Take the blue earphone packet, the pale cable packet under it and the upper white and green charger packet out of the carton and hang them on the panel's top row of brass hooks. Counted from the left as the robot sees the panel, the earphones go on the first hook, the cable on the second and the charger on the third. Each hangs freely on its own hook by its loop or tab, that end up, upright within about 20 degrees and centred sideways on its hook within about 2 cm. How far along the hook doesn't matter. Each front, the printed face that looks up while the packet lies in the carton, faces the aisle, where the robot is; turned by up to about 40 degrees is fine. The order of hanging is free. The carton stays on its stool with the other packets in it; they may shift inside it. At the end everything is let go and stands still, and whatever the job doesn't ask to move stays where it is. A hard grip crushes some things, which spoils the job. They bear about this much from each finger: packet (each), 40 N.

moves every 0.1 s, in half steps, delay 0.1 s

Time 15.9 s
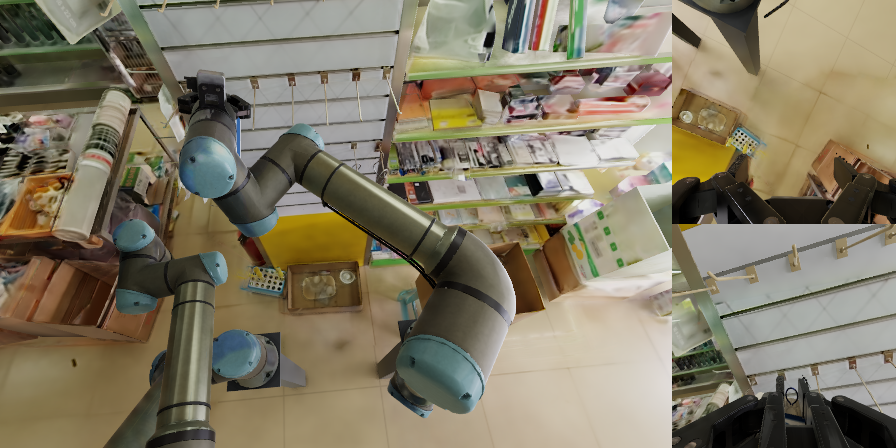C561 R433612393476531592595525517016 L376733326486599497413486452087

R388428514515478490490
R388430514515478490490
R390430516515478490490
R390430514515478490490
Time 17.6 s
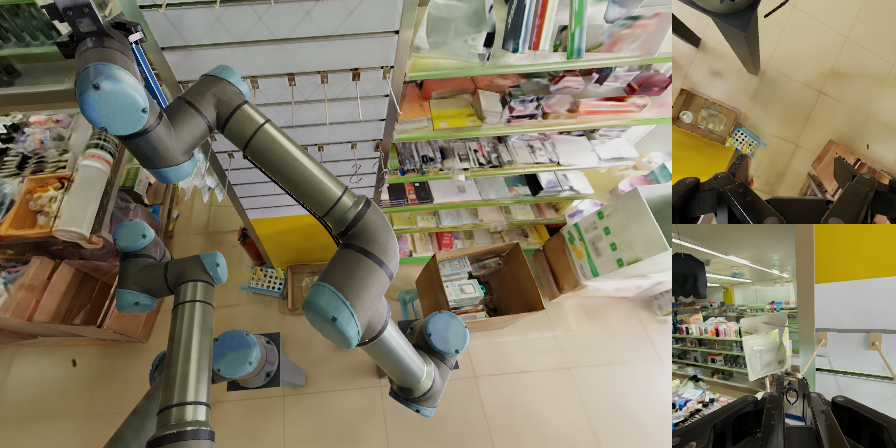C561 R392582400452516586588507547016 L376733326486599497413486452087

R496488520
R496492520
R496494518498500500490
R496496516
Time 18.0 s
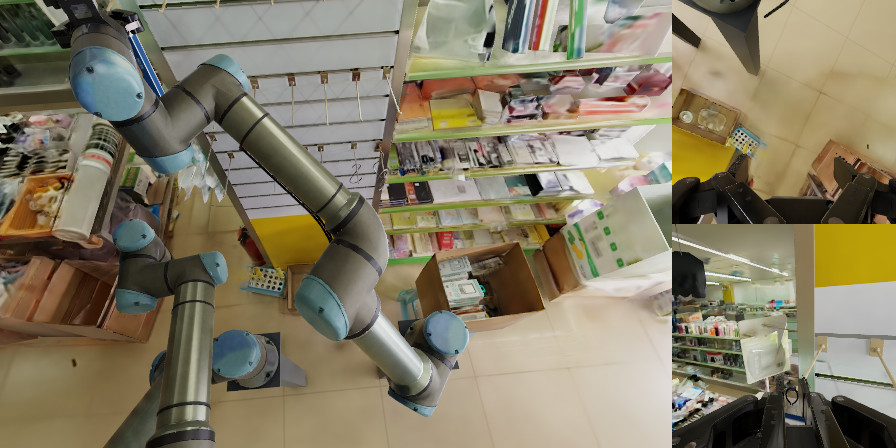C561 R391580404452517586588506547016 L376733326486599497413486452087

R496500514
R496506514
R497506510
R497506510502502500490
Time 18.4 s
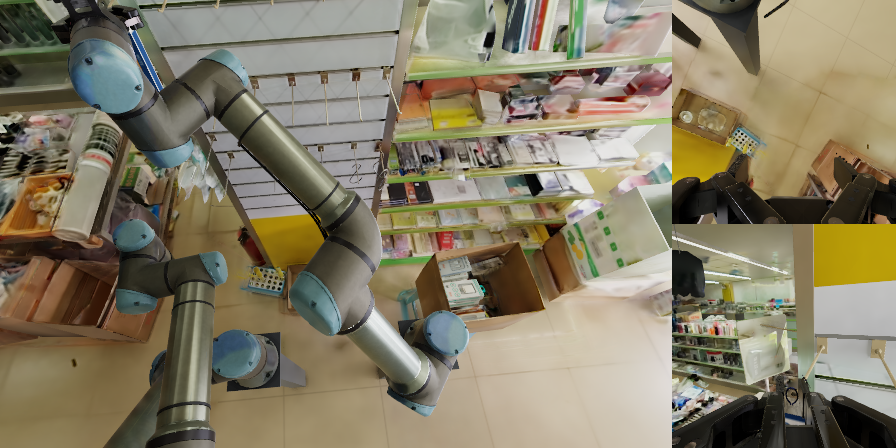C561 R390580406452518586588507547016 L376733326486599497413486452087

R499506510
R499506510504504498490
R497508510504504498490
R499504508506506501490
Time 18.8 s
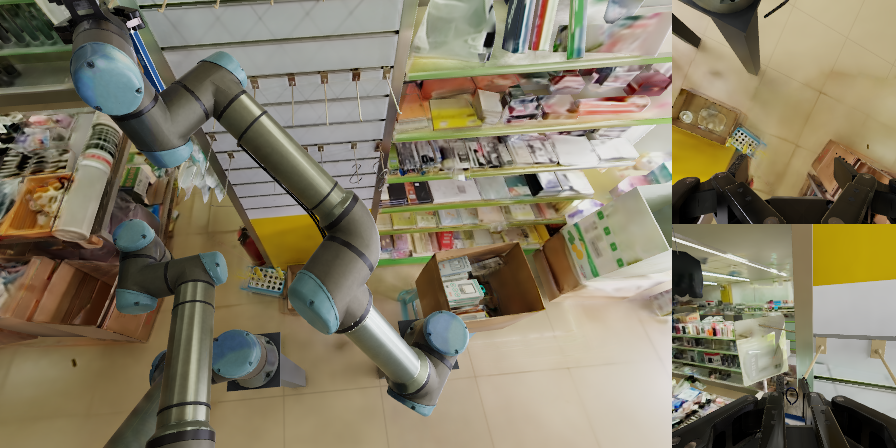C561 R390581408454517587589506546016 L376733326486599497413486452087

R499504506506506501490
R497508506506506501490
R497506506506504499490
R497504506504504500490
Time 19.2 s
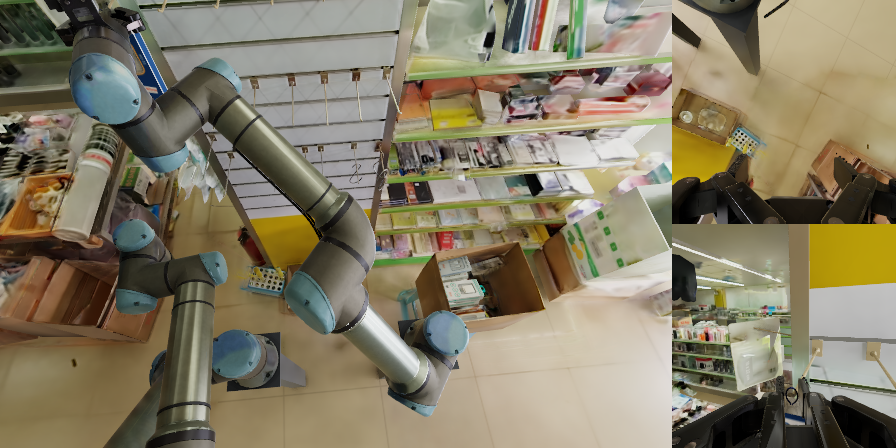C561 R390581409457513589590504543016 L376733326486599497413486452087

R497506506504504498490
R497506506504504500490
R500504504506504501490
R497506506
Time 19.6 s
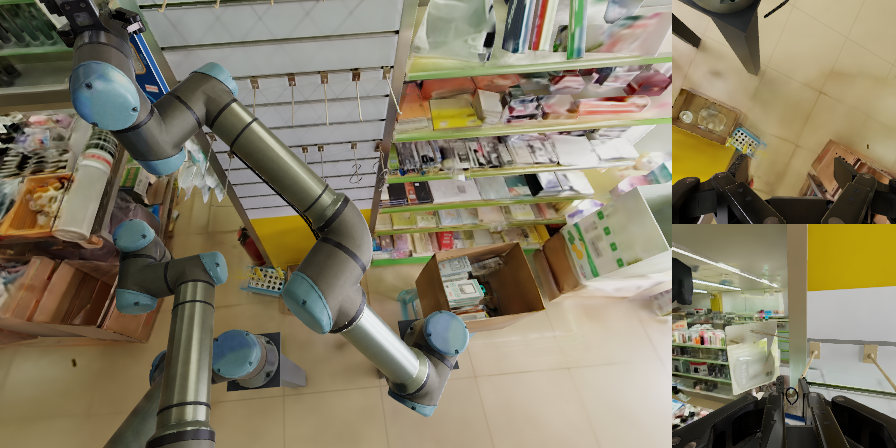C561 R390581409459510591591503541016 L376733326486599497413486452087

R497506506504504500490
R497504506506502499490
R499502506506504499490
R499502506506502499490
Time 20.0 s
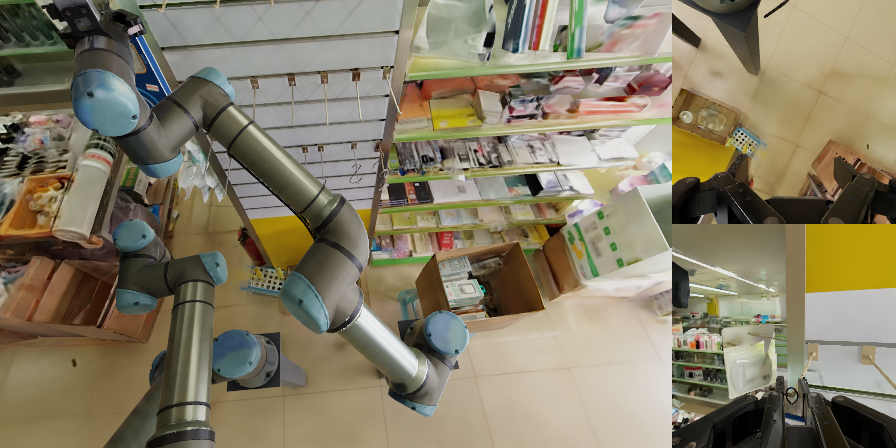C561 R390582410461507592592502539016 L376733326486599497413486452087

hold
hold
hold
hold
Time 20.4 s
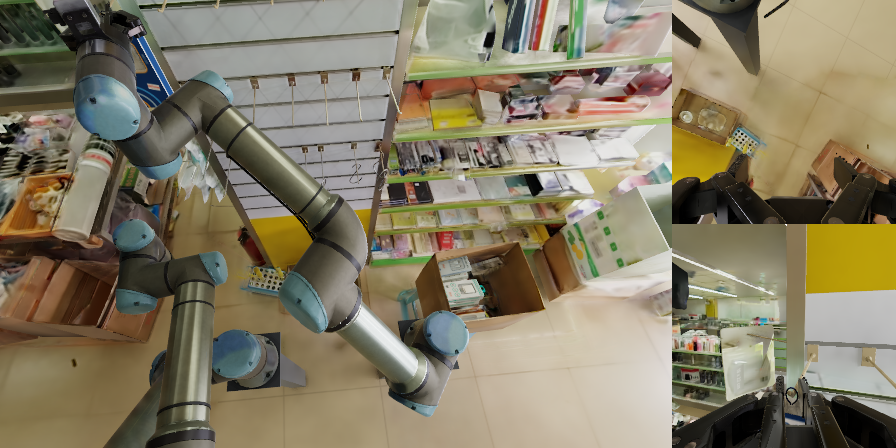C561 R389583411462506592592501538016 L376733326486599497413486452087

hold
R502498500500500502520
R500498500500500502520
R500500500500500500520
R498502500500500500513
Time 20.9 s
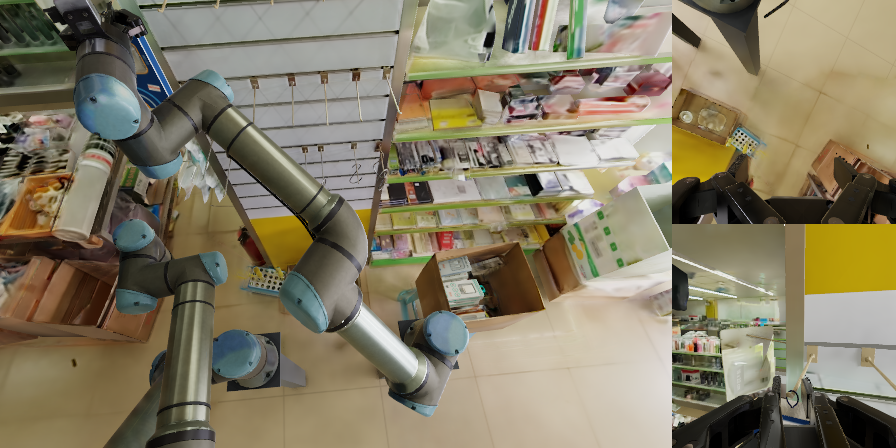C561 R390582411462505592592502538029 L376733326486599497413486452087

R506494481
R517474458
R525460438
R525458438
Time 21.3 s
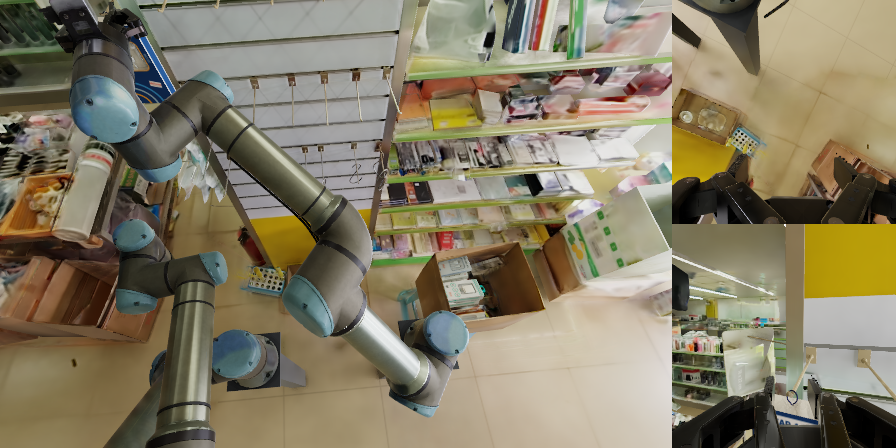C561 R391581408462506592592502538036 L376733326486599497413486452087

R525460440500500498505
R525460440500500500505
R514474461500500500505
R506490483
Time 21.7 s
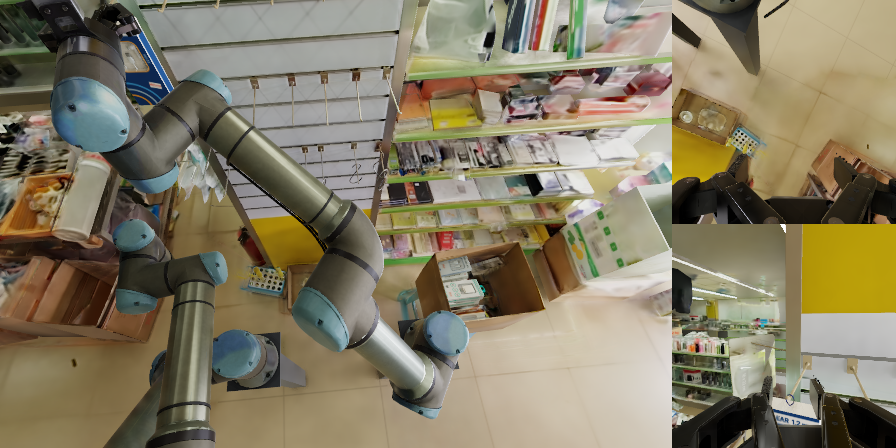C561 R396572396462505592592501538041 L376733326486599497413486452087

hold
hold
hold
hold
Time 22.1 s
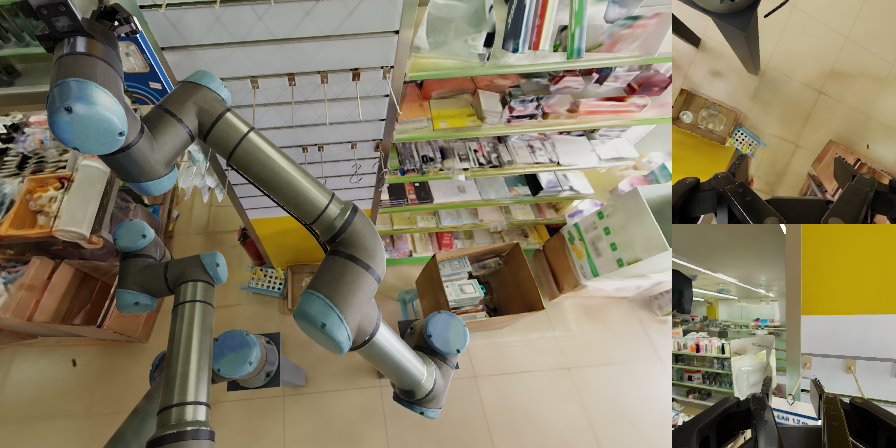C561 R396572395462505592592502538042 L376733326486599497413486452087

R502500500
R506502499498502500500
R510508497496502498500
R517514496494502497500
R523522493492502495500
R533526492490502497500
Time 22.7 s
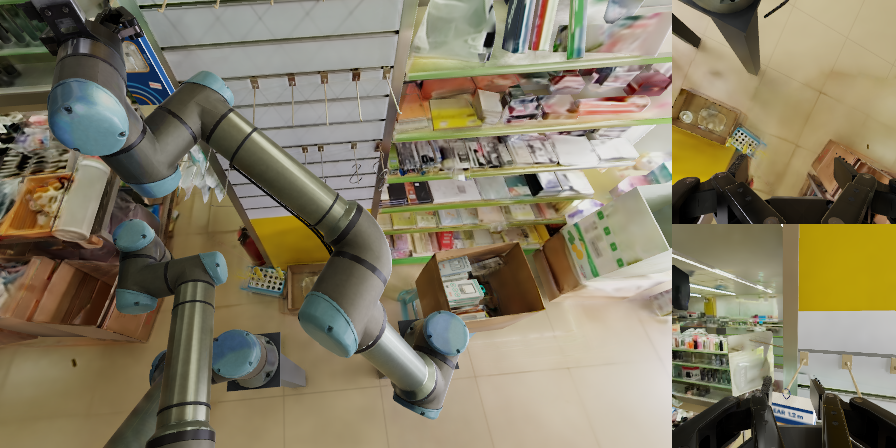C561 R398574394463508592593501537042 L376733326486599497413486452087

R542534489491504495500
R550540485489504495500
R558548482489506495500
R567558477487506494500
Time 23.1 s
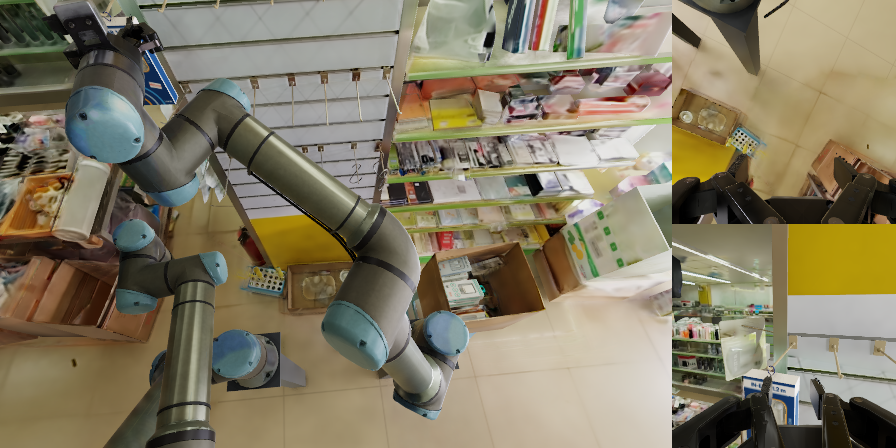C561 R405579392465514593594501535042 L376733326486599497413486452087

R575568474487506492500
R584578469485506492500
R593588464485508492500
R601598459485510492500
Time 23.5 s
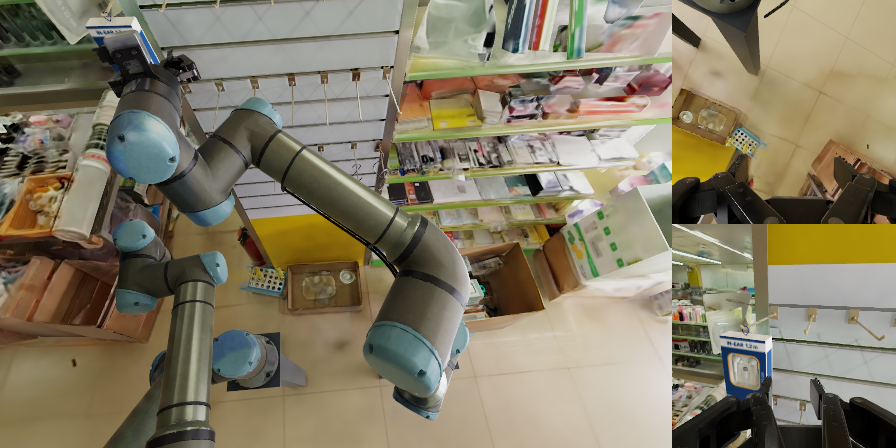C561 R418591387469524592595499532042 L376733326486599497413486452087

R608606456485510492500
R612616452485508492500
R616624451485508492500
R619628447487510492500
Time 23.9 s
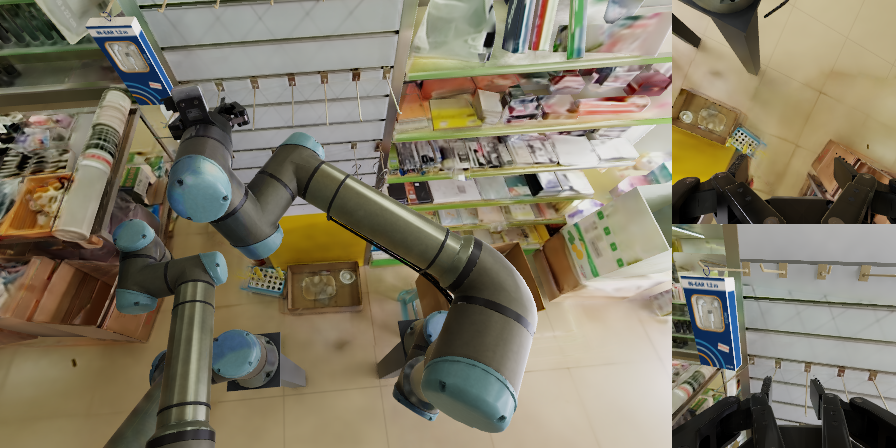C561 R437611379476535591596498526042 L376733326486599497413486452087

R619632447487510492500
R619636445489510491500
R617634445489508493500
R613632446489510493500
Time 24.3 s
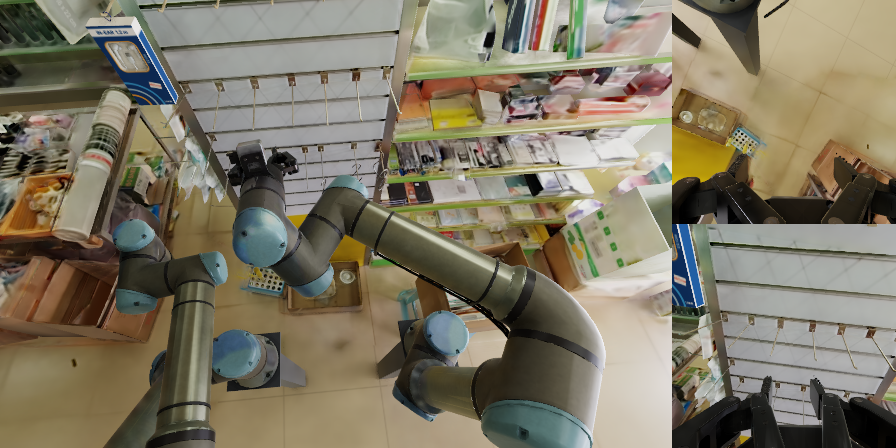C561 R462638368484544588598494520042 L376733326486599497413486452087

R606628447489508493500
R598624453491508493500
R591614456493508493500
R581600461492508495500
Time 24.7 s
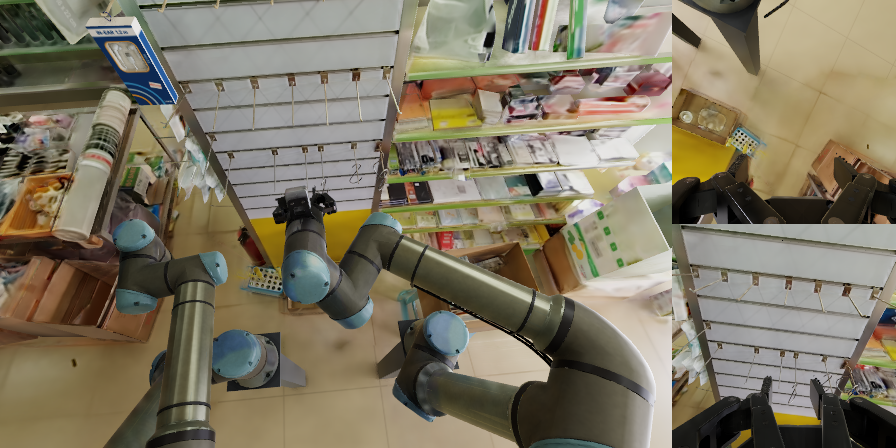C561 R479659359490550586598491516042 L376733326486599497413486452087

R568588465494506495500
R553572472494504495500
R538554480
R523532489
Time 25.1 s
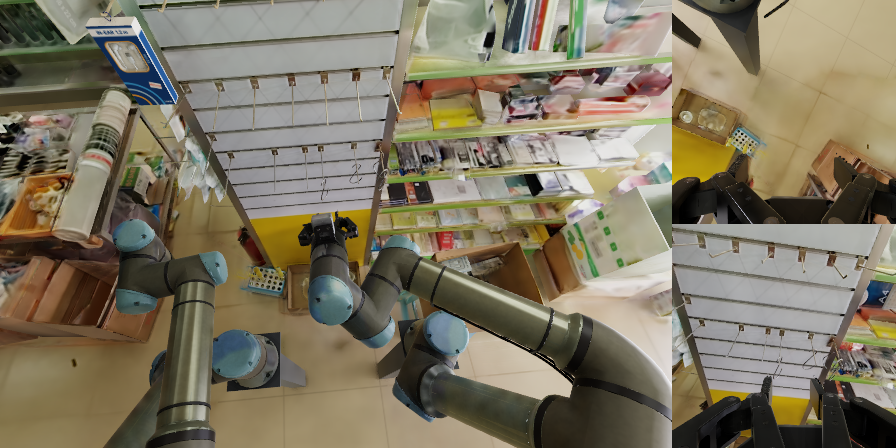C561 R493676353495553585599489513042 L376733326486599497413486452087

R511514495
R502504500
hold
hold
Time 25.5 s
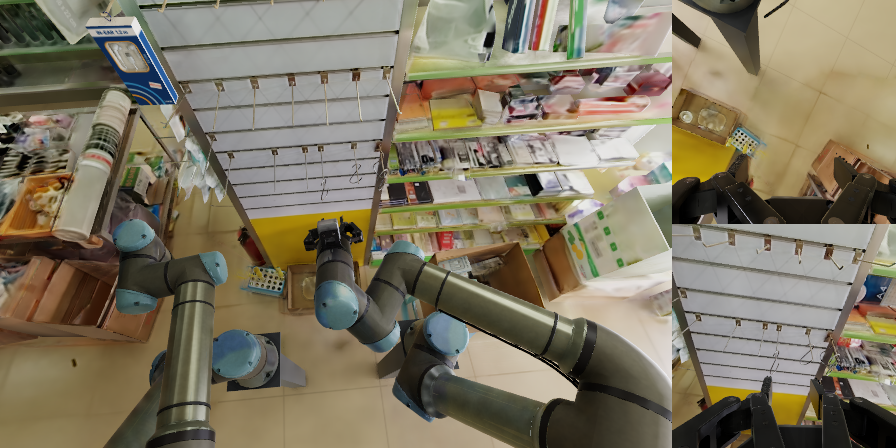C561 R496680351496554584599488512042 L376733326486599497413486452087

hold
R499506506498502500500
R504520521496508500500
R507540543494514497500
R515560568492520497500
R526584589488524497500
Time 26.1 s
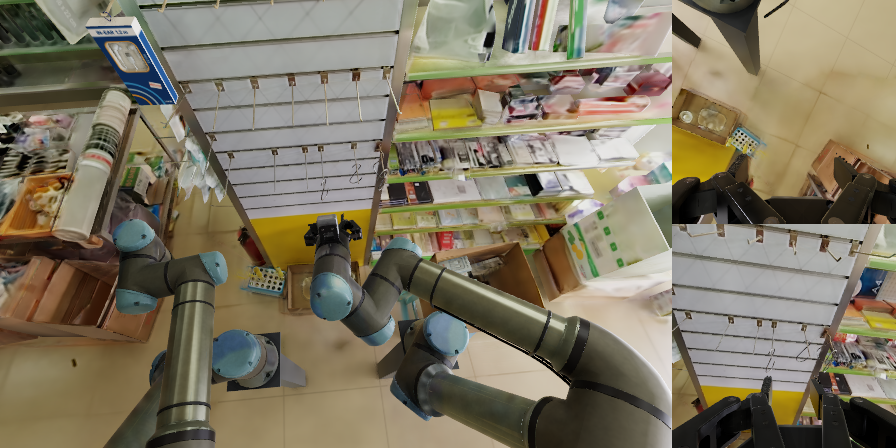C561 R496684356501556583599487507042 L376733326486599497413486452087

R544604608484532498500
R565622620482536498500
R587638626480542500500
R613652625478546500500
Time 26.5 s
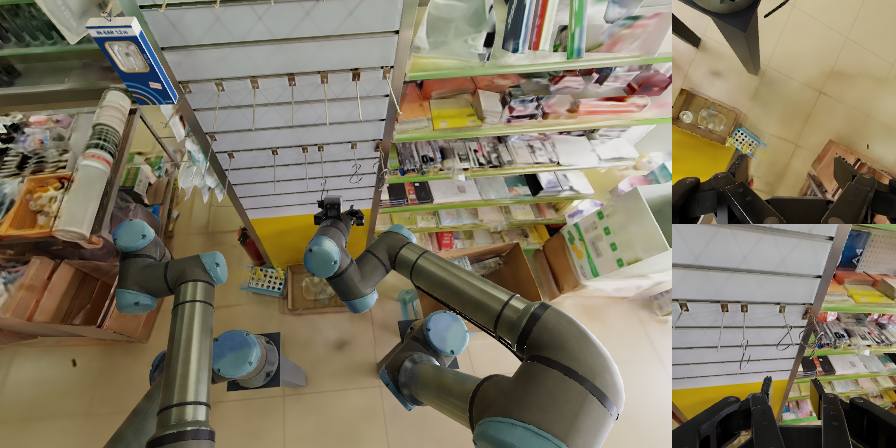C561 R505704376518564575598486488042 L376733326486599497413486452087

R638664616475550503500
R662674601475552505500
R680680580475554509500
R693682556475556511500
